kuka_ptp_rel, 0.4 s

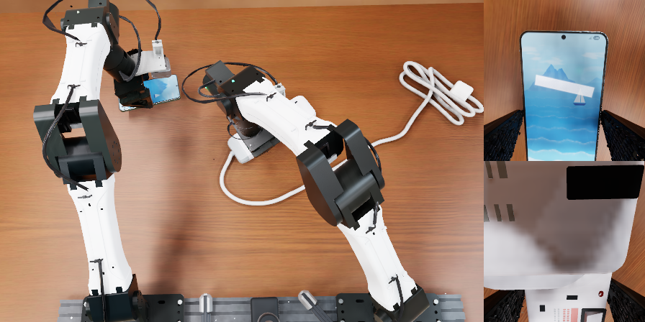R joints 38 139 112 -65 10 95, 381 0 21, 8 -16 -98, -85 -53 2, 69. L joints 5 147 133 -78 16 84, 489 256 51, 0 -27 -96, -98 -21 6, 71. Camera 20 20 873, 33 2 -94, -1 -100 -2

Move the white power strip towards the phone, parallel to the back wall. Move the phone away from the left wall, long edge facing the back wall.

R: GRIP(27.9)
L: PTP_REL {A1 -0.66, A2 0.89, A3 -2.37, A4 2.14, A5 -0.16, A6 2.08}
L: GRIP(29.9)
